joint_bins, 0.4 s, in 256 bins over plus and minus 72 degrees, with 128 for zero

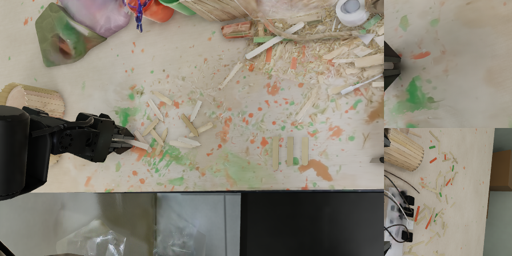R joints 22 -13 -27 -153 0 70 40, 364 -331 242, 80 20 -56, 26 -97 3, 107. L joints -105 62 -165 -136 -160 -47 11, 187 322 22, 0 0 -100, 97 -26 0, 9. Camera 152 -202 718, 8 47 -88, 3 -88 -47

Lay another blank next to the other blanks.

128 128 128 128 128 128 128 255 117 131 117 124 124 129 130 9
